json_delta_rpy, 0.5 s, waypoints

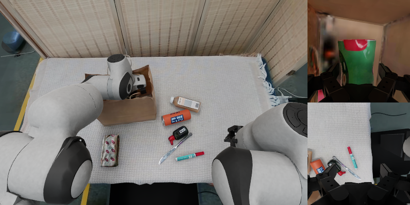R 329 -265 317, -1 0 -100, -100 4 1, 85. L 606 94 58, -17 -14 -97, -94 -27 20, 76. Camera 224 -29 908, 43 3 -90, 5 -100 -1

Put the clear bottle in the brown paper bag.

{"left": {"position": {"x": 22.1, "y": -33.3, "z": 192.8}, "rotation": {"roll": 3.5, "pitch": -11.3, "yaw": -6.1}}}
